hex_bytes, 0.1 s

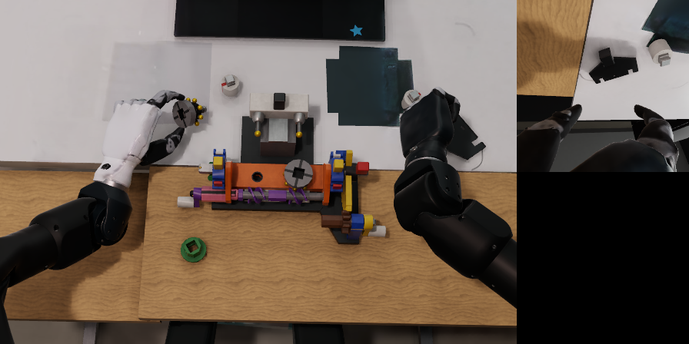R 268 996 429, 52 82 23, -25 -11 96, 55, tips 11 85 165, 12 158 178, -5 100 117, -19 108 113, -38 117 111. L -126 1049 484, 68 57 45, 4 -65 76, 43, tips 10 97 159, 11 163 162, 26 112 111, 34 109 111, 57 108 108. Camera 1117, 0 94 35, 100 0 0

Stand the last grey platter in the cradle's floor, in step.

8008008008008008000CF80080080080280C7FF8008008008008008008008008007F08187FD80080080097D800800800800800800800800800800800800800800800
